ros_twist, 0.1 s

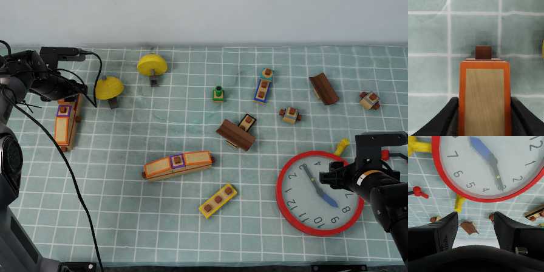R 234 -296 138, 52 -2 -85, -2 100 -4, 47. L 449 350 59, 27 -1 -96, -4 -100 0, 31. Camera -7 -3 852, 40 0 -92, 1 -100 0

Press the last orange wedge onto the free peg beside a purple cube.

right_twist: {linear: {x: -0.006, y: 0.002, z: -0.004}, angular: {x: 0.04, y: 0.00, z: 0.01}}
right_gripper: {position: 0.048}
left_twist: {linear: {x: 0.000, y: 0.002, z: -0.011}, angular: {x: 0.00, y: 0.00, z: 0.00}}
left_gripper: {position: 0.000}
